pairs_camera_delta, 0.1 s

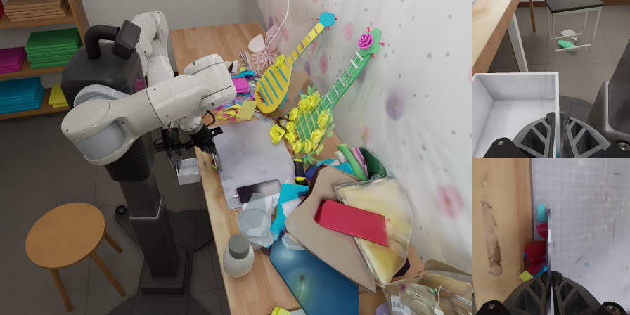R -84 -12 1265, 39 58 71, 90 -42 -15, 2. L -231 46 1312, 17 98 -11, -97 15 -16, 3. Camera 945, 0 -70 -71

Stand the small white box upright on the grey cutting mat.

R: position x=-16 y=+4 z=+0 rotation rx=-0.4 ry=-1.6 rz=+0.8 grip=-2 | L: position x=+0 y=+0 z=+0 grip=-3
